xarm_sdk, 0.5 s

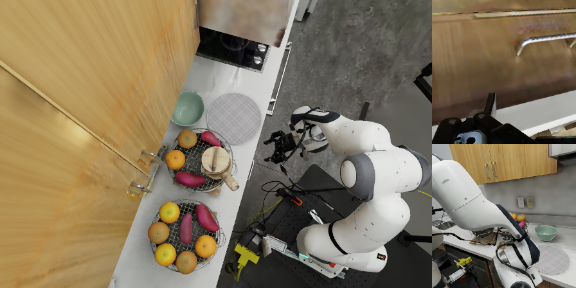R 402 -179 170, 44 60 -67, -58 76 30, 88. Camera 353 220 1510, 18 -20 -96, -76 -65 0
arm.set_servo_cartesian([401.7, -179.0, 170.4, 155.8, 42.7, -159.7])
arm.set_gripper_position(850)

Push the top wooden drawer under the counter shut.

finish()
